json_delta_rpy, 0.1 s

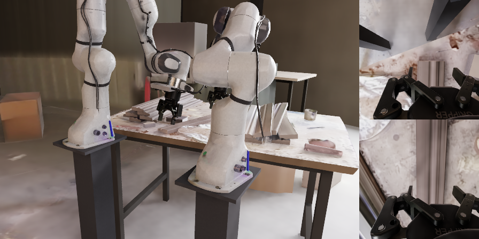R 620 13 42, -17 5 -98, 25 97 1, 88. L 243 107 45, -32 8 -95, 24 97 0, 88. Camera -807 -624 425, 82 51 -27, 53 -85 1

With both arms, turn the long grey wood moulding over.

{"right": {"grip": 1.00}, "left": {"position": {"x": 0.5, "y": 0.1, "z": 0.1}}}
